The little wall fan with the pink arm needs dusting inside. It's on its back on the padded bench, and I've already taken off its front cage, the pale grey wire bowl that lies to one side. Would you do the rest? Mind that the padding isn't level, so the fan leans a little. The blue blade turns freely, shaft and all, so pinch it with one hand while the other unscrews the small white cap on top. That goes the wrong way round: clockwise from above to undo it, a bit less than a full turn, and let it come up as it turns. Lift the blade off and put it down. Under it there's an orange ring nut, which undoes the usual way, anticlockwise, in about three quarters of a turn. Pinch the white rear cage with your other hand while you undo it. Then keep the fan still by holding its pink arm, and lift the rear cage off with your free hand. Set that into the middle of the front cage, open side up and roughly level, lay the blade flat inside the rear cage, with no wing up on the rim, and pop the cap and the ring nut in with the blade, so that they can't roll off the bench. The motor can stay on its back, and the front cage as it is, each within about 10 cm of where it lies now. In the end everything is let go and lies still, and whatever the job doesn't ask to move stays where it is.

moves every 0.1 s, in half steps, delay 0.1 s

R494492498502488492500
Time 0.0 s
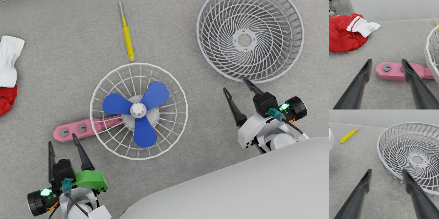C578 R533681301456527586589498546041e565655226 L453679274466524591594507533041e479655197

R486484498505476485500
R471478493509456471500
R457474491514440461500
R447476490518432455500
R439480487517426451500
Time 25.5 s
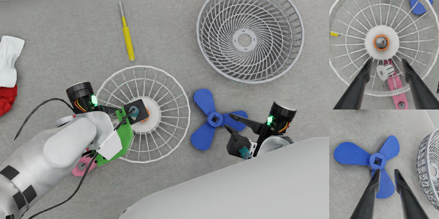C578 R528683285442560556536458583020e587638255 L484677283545586525534509406040e447617237

R428432549468524521500 L498504506
R416452555468524523500
R412472560468524521500e417530524
R436490543478516516500e433524513
R464500522488510511500
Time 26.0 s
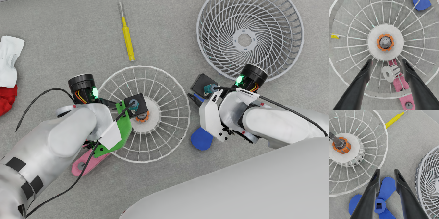C578 R509673298442565550558489581020e577640261 L484677283544586524532509406040e449618239

R486504510494504505500
R494500505
hold
hold
hold
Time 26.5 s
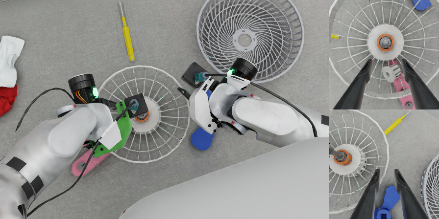C578 R508674299442565549559492580020e572641261 L484677283544586524532509406040e449618239

R494504506500502500495
R488510511501502498495
R479520519
R473528525
R474526521
R478522516
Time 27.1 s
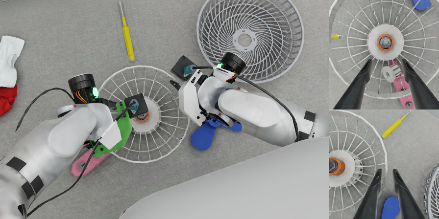C578 R504678304443565550560492580016e566642262 L484677283544586524532509406040e449618239

R486514510
R492508506
R497504501500500500484
R498502499500500500484
R500500500500500500495
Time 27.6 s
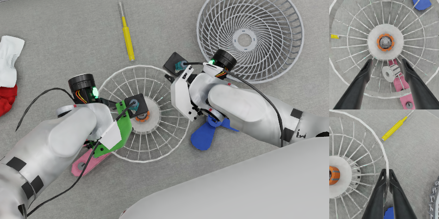C578 R501681306443565550560492580004e561642263 L484677283544586524532509406040e449618239

hold
hold
hold
L505508504
L509516505502500501500
L517530507
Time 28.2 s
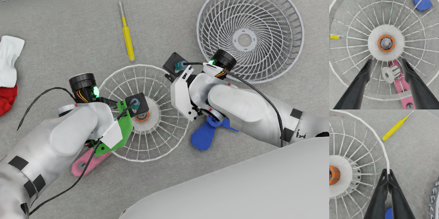C578 R501681306443565550560492580003e561642263 L485678284544586524532510406040e451619240

L521542513503500499500
L522540509
L519534506
L511522504
L508512502
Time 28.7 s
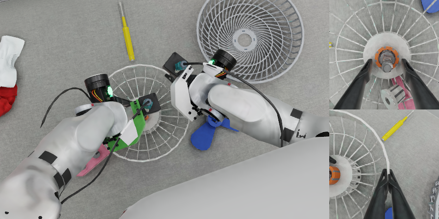C578 R501681306443565550560492580003e561642263 L489687287545586525532511406040e458625242

L502504501500500500460
L503502499500500500460
L501502498498500499471
L501502498498500499472
L501502498500500500472
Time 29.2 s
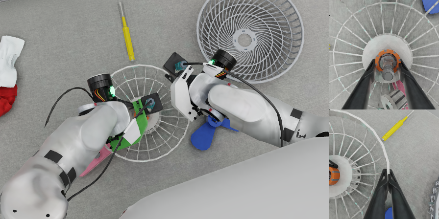C578 R501681306443565550560492580003e561642263 L490688287545586525532511406029e459626243

hold
hold
hold
L499500497499488497490
L499500497499474497490
L501500498500456494507
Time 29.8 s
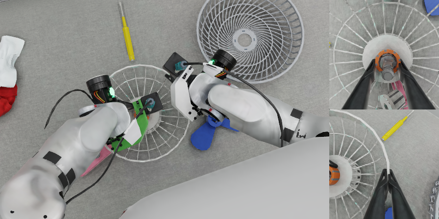C578 R501681306443565550560492580003e562642263 L490687287543585530541511409029e458627241

L500500500499444491500
L499500497499436491500
L499500497499430491500
L499500497499432489500
L501500498499434491500
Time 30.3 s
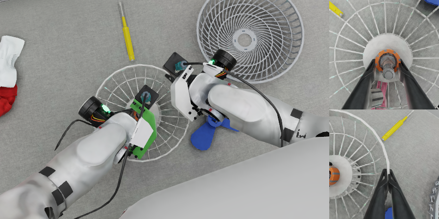C578 R501681306443565550560492580003e562642263 L489687287526583550582508443029e455630237

L501500496499432491500
L501500496499430489500e519540479
L501502496499434489500e539568456
L503502497499438489500
L503502497499450489500
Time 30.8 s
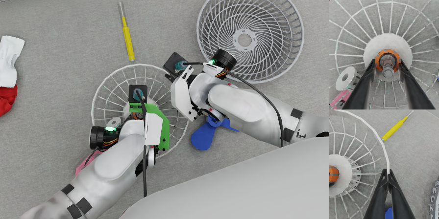C578 R501681306443565550560492580003e562642263 L489687287498581558600502501029e461640231

L501502496499458491500e573548460
L501504496497478495514
L503502497499496497512
L501494498500504500508
L501486498500510500500e505506489
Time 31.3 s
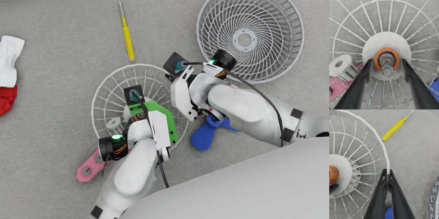C578 R501681306443565550560492580003e562642263 L489687286490582556597497522040e470649224

L498484499500544506500e485502487
L501488496500572508500
L494492498500590513500
L496496501500600513500
L493500502500602515500
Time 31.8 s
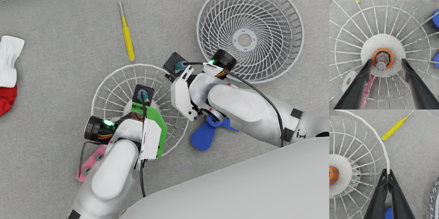C578 R501681306443565550560492580003e562642263 L490684286518582554593504463040e464647223

L493498502500602515500
L492504504500590513500
L492510504501578511500
L497512503500544506500
L498512506499514502500
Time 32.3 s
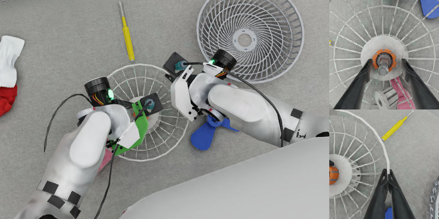C578 R501681306443565550560492580002e562642263 L490686286544585527536511407040e459638233

L501508503e502488513
hold
hold
hold
hold
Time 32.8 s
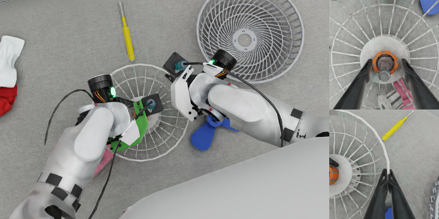C578 R501681306443565550560492580002e562642263 L490687287545586525532511406040e460637235

hold
L497500501500500500485
L500500500500500500485
L500500500500488500491
L500500500499476497500
L501500498500456494500e484504484
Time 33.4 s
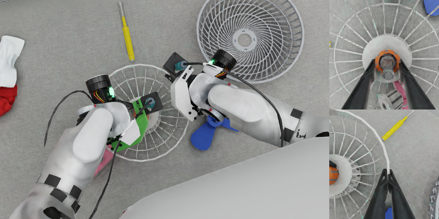C578 R501681306443565550560492580002e562642263 L489687287543586529540511409030e459638234

L500500500500442492500e484510476
L501500498500438492506
L501500498501430490500
L501500496499432491500
L503500499499436491500
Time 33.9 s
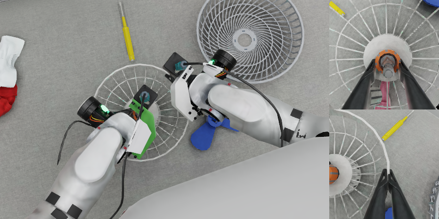C578 R501681306443565550560492580002e562642263 L489686287526583550583508444030e458641228

L504500499501436490500
L504500499501432490500
L505500497500434492500
L505500497500438492500
L504500499500454492500e550520488
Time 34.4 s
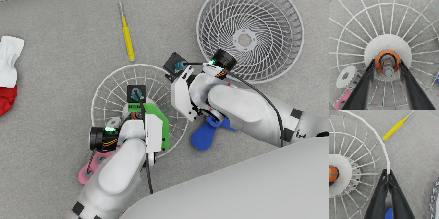C578 R501681306443565550560492580003e561642263 L488686287497581558600501504030e465647225

L504500499500468494500e546518487
L505502497499484496514
L504502499498496499512
L503494499500504500508
L503484499500510500500e507506490
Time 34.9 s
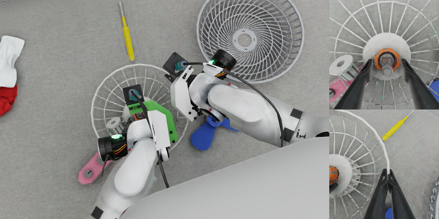C578 R501681306443565550560492580002e561642263 L489686287489582556597497523040e472649223

L499484497500544506500e488504486
L503486497500572508500
L496494499500590513500
L497496501500600513500
L494500500500602515500
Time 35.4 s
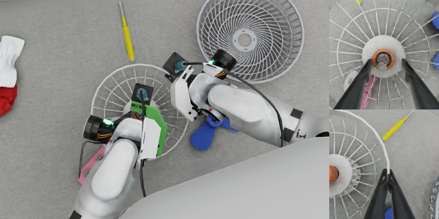C578 R501681306443565550560492580002e561642263 L490683286522582552589505454040e464646224

L494498500500602515500
L495504503500590513500
L494510505501578511500
L499514504500544506500
L498512506501514503500
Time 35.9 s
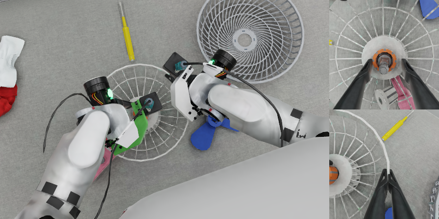C578 R501681306443565550560492580003e561642263 L489685286544585527536511407040e459639232

L501508503
hold
hold
hold
hold
L502500501499500502485
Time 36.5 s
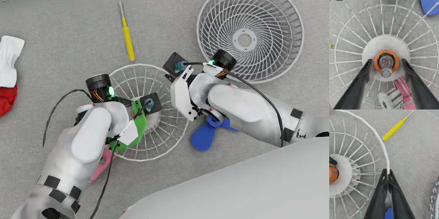C578 R501681306443565550560492580003e561642263 L489686287545586526533511406040e460637234

L500500500499500502485
L500500500501490498491
L501500498499480496500
L501500498500458494500e484502484
L501500498500440492500e484510476
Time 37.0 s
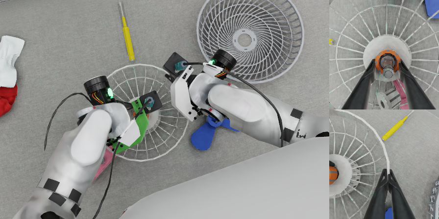C578 R501681306443565550560492580002e562642263 L489686287541584534550511414029e459639232

L499500497498438493506
L501500496499436491500
L501500496499432491500
L501500496499430491500
L501500496499432491500
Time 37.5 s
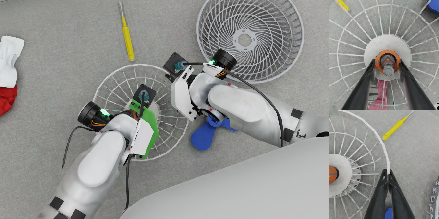C578 R501681306443565550560492580003e562642263 L489686287521582553588507454029e459643227

L503500497499436489500
L503500497499438489500
L503500497499438491500
L503498497500450494490e549520490
L503498497499462496490e548518488
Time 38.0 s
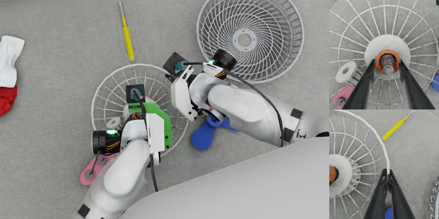C578 R501681306443565550560492580003e562642263 L489685287494581558599500511029e467648224

L504498495497480495490
L503498497497496497490
hold
Le510504495
Le510504495
